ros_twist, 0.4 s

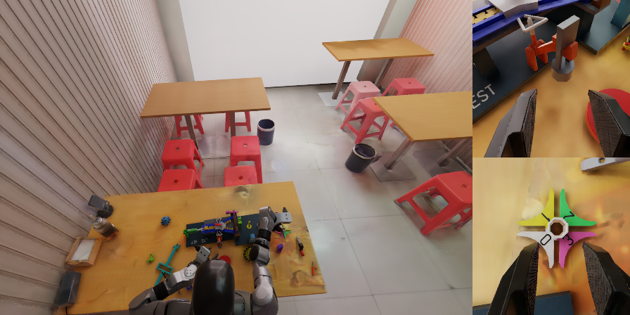R 348 -291 55, -5 -49 -87, -100 8 1, 33. L 248 54 65, 67 -55 -50, -63 -77 0, 41. Camera -74 -67 1085, 67 -2 -74, -6 -100 -3

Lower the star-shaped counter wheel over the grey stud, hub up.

right_twist: {linear: {x: -0.005, y: -0.035, z: -0.063}, angular: {x: 0.00, y: 0.00, z: 0.00}}
right_gripper: {position: 0.032}
left_twist: {linear: {x: 0.000, y: 0.000, z: 0.000}, angular: {x: 0.00, y: 0.00, z: 0.00}}
left_gripper: {position: 0.041}
